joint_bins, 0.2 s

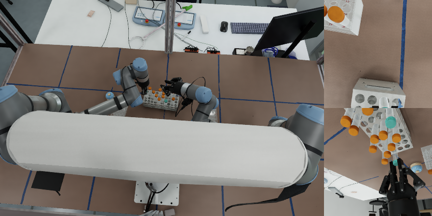R joints 33 -56 103 -40 92 203, 504 0 301, 49 68 -55, -81 58 0, 36. L joints -42 -136 -86 -89 -118 -151, 543 130 130, 2 -3 -100, 100 3 2, 20. Camera -151 -27 1394, 42 3 -91, 7 -100 0

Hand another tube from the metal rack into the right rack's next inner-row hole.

128 128 128 128 128 128 105 126 126 126 134 125 130 0
